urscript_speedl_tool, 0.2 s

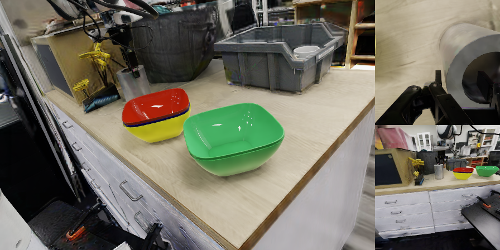R -244 211 852, 1 100 3, -43 -3 90, 50. Camera 356, -10 48 87, 98 20 0

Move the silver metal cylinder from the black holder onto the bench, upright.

speedl(in_tool([0.000, -0.002, -0.099, 0.00, 0.01, 0.02]), a=5)
rq_move(112)
